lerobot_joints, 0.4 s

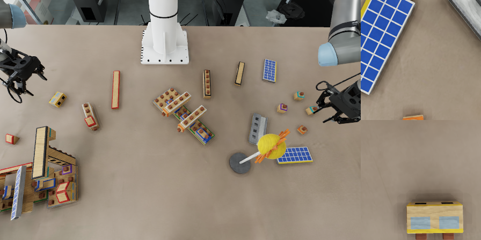R joints 45 -106 115 -64 120 -14, 336 -532 97, 0 0 -100, 93 -38 0, 82. L joints -68 -98 -95 -99 -131 32, 543 598 152, 0 0 -100, -89 -46 0, 43. Camera 800 5 697, -43 7 -90, 6 100 5
{"right_j1.pos": 45.0, "right_j2.pos": -106.2, "right_j3.pos": 115.2, "right_j4.pos": -64.0, "right_j5.pos": 120.4, "right_j6.pos": -13.5, "right_grip.pos": 94, "left_j1.pos": -67.9, "left_j2.pos": -97.8, "left_j3.pos": -94.9, "left_j4.pos": -99.4, "left_j5.pos": -130.7, "left_j6.pos": 31.9, "left_grip.pos": 49}

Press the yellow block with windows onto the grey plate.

{"right_j1.pos": 38.9, "right_j2.pos": -98.8, "right_j3.pos": 104.4, "right_j4.pos": -58.0, "right_j5.pos": 117.3, "right_j6.pos": -9.4, "right_grip.pos": 93, "left_j1.pos": -67.9, "left_j2.pos": -97.8, "left_j3.pos": -94.9, "left_j4.pos": -99.4, "left_j5.pos": -130.7, "left_j6.pos": 31.9, "left_grip.pos": 49}
